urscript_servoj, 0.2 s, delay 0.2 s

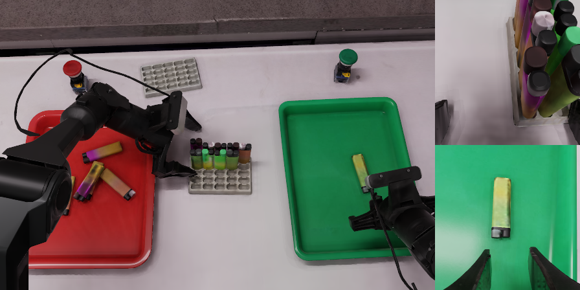R joints -7 74 -16 -44 -4 27, 264 -312 67, 63 -2 -77, 15 -98 15, 30. L joints -15 135 -92 -58 62 115, 398 27 21, -12 -71 -70, -99 13 4, 100. Camera -2 0 871, 43 -2 -90, -6 -100 0
servoj([-0.1265, 1.2894, -0.2748, -0.7670, -0.0763, 0.4722]) # right
rq_move(177) # right
servoj([-0.2695, 2.3563, -1.6023, -1.0045, 1.0842, 2.0073]) # left
rq_move(1) # left

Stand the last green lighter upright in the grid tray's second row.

servoj([-0.1560, 1.3672, -0.2724, -0.7421, -0.1870, 0.5228]) # right
rq_move(180) # right
servoj([-0.2712, 2.3617, -1.6111, -0.9796, 1.0919, 1.9995]) # left
rq_move(0) # left
